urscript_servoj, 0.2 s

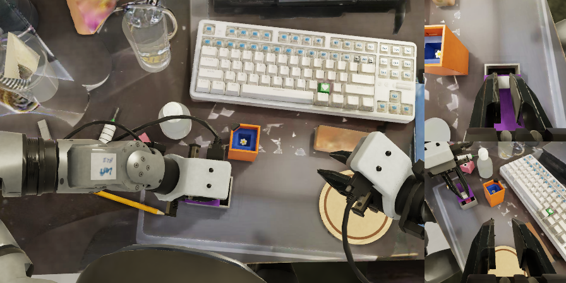R joints 3 -78 -2 -32 53 27 37, 225 -137 144, 35 69 -63, 89 -45 -1, 21. L joints -70 61 -93 -26 -50 25 -10, 188 6 40, 2 -65 -76, -100 0 -3, 14. Camera 100 0 729, 23 3 -97, 14 -99 0
servoj([0.0588, -1.3543, -0.0341, -0.5626, 0.9234, 0.4726, 0.6459]) # right
rq_move(188) # right
servoj([-1.2188, 1.0711, -1.6206, -0.4623, -0.8765, 0.4350, -0.1666]) # left
rq_move(211) # left

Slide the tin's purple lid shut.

rq_move(190) # right
servoj([-1.2202, 1.0311, -1.6178, -0.4505, -0.9102, 0.4778, -0.1432]) # left
rq_move(255) # left
